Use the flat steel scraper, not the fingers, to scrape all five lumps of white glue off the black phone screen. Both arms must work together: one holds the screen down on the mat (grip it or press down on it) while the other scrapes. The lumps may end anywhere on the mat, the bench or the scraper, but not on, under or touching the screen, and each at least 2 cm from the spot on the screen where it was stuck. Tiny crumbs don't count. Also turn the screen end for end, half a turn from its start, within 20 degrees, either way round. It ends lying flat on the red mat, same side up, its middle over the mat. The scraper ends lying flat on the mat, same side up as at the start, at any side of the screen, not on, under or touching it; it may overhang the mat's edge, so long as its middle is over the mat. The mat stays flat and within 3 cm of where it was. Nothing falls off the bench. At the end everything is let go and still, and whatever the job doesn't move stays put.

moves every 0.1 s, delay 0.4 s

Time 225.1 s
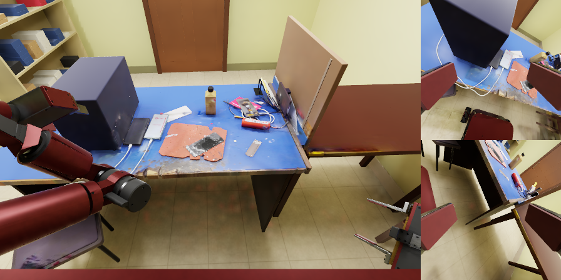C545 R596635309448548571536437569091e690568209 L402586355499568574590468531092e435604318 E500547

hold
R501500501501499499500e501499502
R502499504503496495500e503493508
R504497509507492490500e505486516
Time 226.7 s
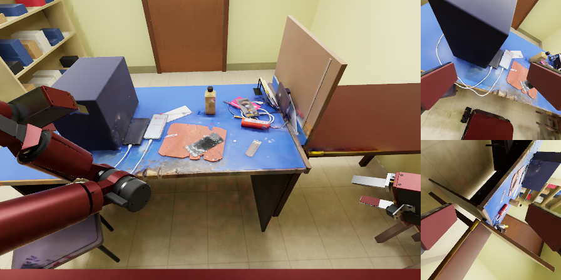C545 R595626328435554553434425495091e686530253 L402586355499568574590468531092e435604318 E500547

R477503506521450471500e437457553
R479505505518450472500e432462548
R481506504516449473500e428468542
R483507504515450475500e426473535
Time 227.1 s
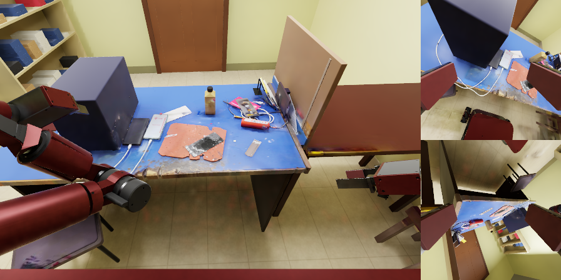C545 R588624333433567532433465434091e671512275 L402586355499568574590468531092e435604318 E500547

R486508505513452476500e426479529
R488507506510455477500e428484522
R488505506508458479500e432489517
R489505507506462481500e437493512
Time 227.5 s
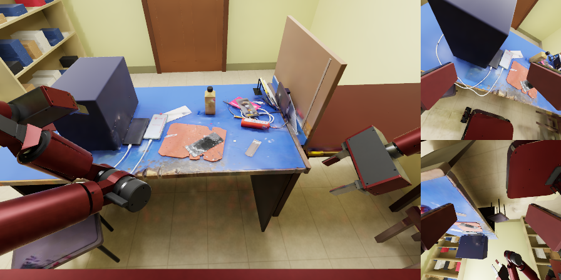C545 R582625338453588506503509400091e642495297 L405585358499568574590468530092e438603321 E500547

R491504507505467484500e444496508
R492503506504472486500e453498504
R493501505503478488500e462500502
R494501504501484492500e472501501
